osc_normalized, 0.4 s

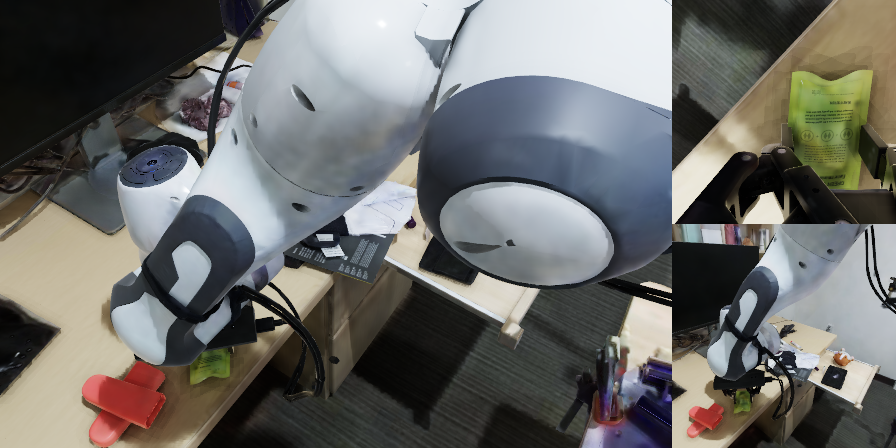R 612 70 23, -1 1 -100, 75 66 0, 51. Camera 238 341 763, 35 -57 -75, -85 -52 0

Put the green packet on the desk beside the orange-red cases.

[0.001, 0.001, -0.004, 0.000, 0.000, 0.000, 0.73]
